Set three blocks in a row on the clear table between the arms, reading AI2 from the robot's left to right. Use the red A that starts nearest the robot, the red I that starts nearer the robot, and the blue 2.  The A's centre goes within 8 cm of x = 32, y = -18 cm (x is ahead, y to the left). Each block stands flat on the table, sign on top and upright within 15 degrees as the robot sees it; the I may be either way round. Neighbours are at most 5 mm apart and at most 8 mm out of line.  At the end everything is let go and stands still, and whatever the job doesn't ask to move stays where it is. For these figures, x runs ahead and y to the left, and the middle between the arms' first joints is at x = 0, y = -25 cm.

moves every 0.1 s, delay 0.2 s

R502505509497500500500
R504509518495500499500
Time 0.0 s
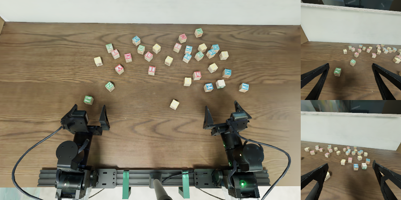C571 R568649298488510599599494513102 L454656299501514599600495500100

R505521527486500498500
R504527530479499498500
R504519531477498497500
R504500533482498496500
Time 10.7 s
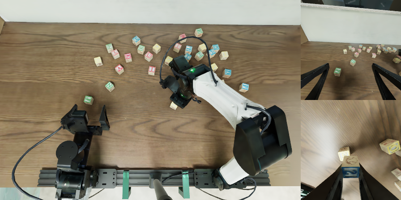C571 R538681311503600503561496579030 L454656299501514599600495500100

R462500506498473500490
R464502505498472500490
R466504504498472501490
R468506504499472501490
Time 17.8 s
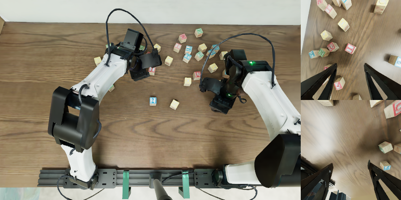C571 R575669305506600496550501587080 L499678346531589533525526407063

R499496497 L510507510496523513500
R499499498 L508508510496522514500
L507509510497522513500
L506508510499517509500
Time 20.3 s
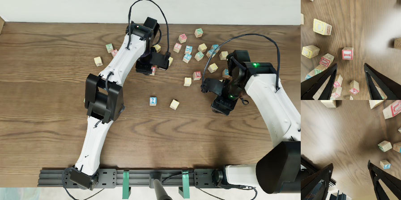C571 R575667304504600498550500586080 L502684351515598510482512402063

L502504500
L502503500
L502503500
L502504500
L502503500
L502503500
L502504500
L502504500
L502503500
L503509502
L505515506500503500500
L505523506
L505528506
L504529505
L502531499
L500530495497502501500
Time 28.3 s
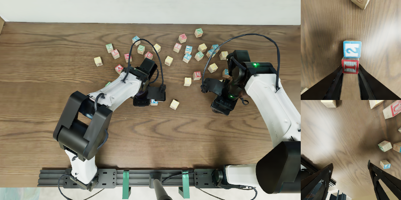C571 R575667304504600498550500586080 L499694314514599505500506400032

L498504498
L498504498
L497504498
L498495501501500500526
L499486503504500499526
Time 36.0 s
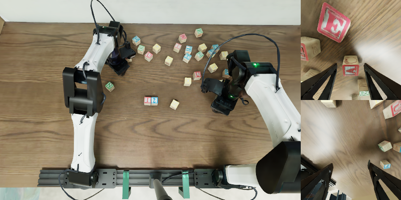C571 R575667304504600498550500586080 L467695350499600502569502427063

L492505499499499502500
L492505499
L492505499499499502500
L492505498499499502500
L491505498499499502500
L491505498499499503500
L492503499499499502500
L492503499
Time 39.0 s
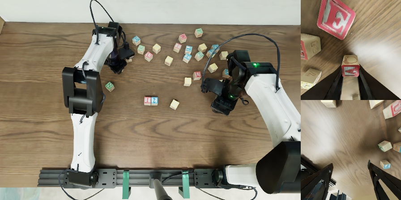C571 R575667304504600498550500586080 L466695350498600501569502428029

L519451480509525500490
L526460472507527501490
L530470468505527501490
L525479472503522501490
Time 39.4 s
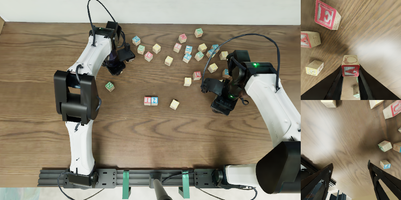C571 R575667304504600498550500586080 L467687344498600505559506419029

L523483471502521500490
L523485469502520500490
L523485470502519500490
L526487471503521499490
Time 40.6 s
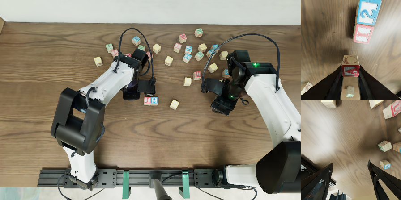C571 R575667304504600498550500586080 L485688317498600501506502400029

L512500494503505498490
L511498495503504498490
L511498496503503498490
L510499497502503498490
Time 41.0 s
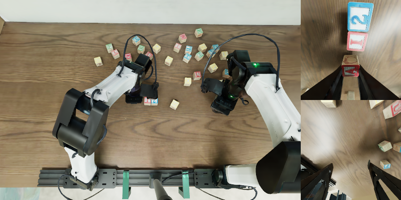C571 R575667304504600498550500586080 L487692315498600503502503400029

L510500498502502498490
L509502498
L508501497
L507501496
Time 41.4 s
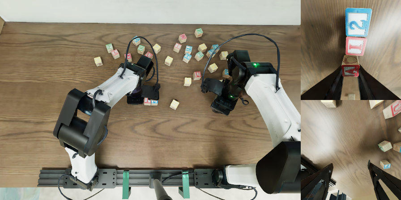C571 R575667304504600498550500586080 L489693316499600504501504400029

L506500496
L506500496
L506500496
L506500496
L506500496
L504499497
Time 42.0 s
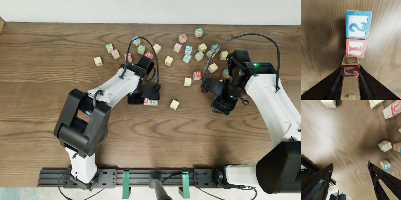C571 R575667304504600498550500586080 L489693316499600505500505400029

L503499499
L502498500
L502498500
L502498500
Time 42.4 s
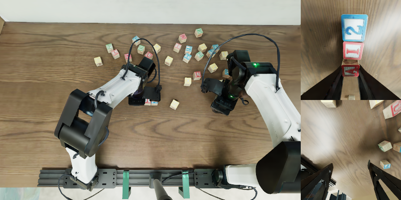C571 R575667304504600498550500586080 L490694315499600504500504400029

L502498500
L502498500
L502498500
L502498500
L501498500
L501498500
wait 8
L503499500
L505500500501502500490
L506501500
L505502500
L502505499
L500509499498501501490
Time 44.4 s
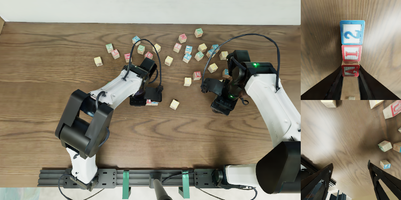C571 R575667304504600498550500586080 L492694314500600505498505400029

L499508498498500502527
L499507498498500502527
L499507498498500502521
L498507498
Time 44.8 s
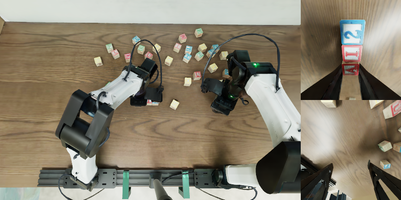C571 R575667304504600498550500586080 L492694315501600506498506400044

L498507498
L498507499
L499498500500500500526
L500490502503500499526
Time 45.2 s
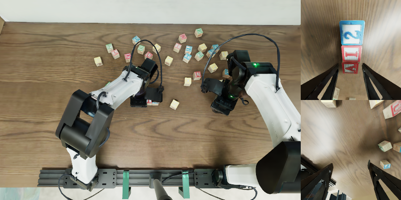C571 R575667304504600498550500586080 L493694315501600506498506400055

L499474505506500497512
L497458507510500495500
L483448505504500498500
L467449501496500503500
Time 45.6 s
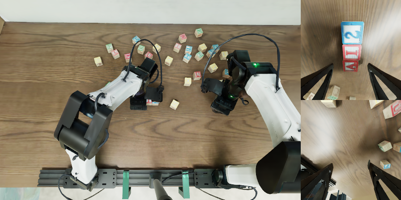C571 R575667304504600498550500586080 L493691315502600509498509400080

L460462504495501503500
L460471510500502501500
L462477505500503500500
L462479503502504500500
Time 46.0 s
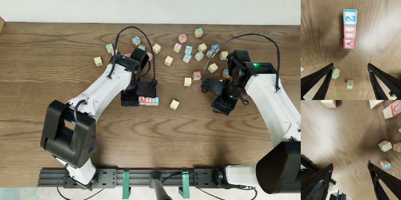C571 R575667304504600498550500586080 L483678313499600503500503400080

L463482502503504499500
L465486500502504499500
L476493497500503500500
L481496495499503500500
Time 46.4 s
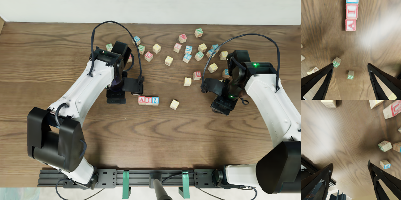C571 R575667304504600498550500586080 L471673314500600504500504400080

L482497494499503500500
L480496495
L481495496
L485496496
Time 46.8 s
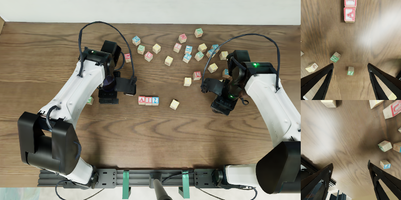C571 R575667304504600498550500586080 L466672314500600504499504400080

L487496495
L487497495
L487497495
L486497496
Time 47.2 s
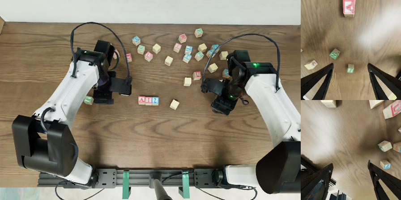C571 R575667304504600498550500586080 L462671313500600504498504400080

L489497496
L492497496
L494497497
L495497497
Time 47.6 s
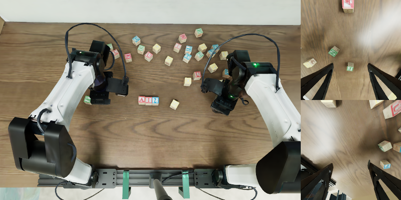C571 R575667304504600498550500586080 L459671313500600504498504400080

L495497497
L495497497
L495497497
L495497497
L497497498
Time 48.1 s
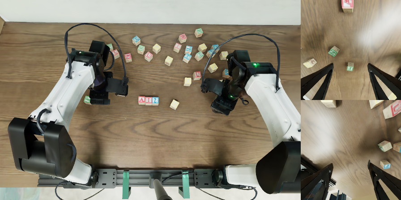C571 R575667304504600498550500586080 L459671313500600504498504400080

L499499499
hold
hold
hold
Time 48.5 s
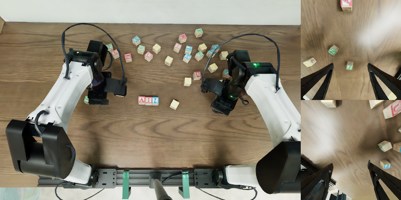C571 R575667304504600498550500586080 L458670312500600504497504400080

hold
hold
hold
hold
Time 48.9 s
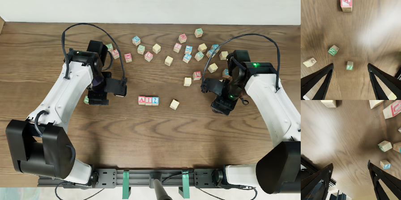C571 R575667304504600498550500586080 L458670312500600504497504400080

hold
hold
hold
hold
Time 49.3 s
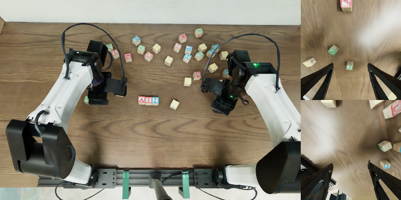C571 R575667304504600498550500586080 L458670312500600504497504400080

hold
hold
hold
hold
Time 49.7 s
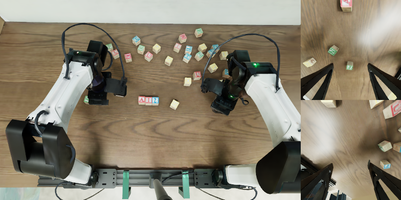C571 R575667304504600498550500586080 L458670312500600504497504400080

done
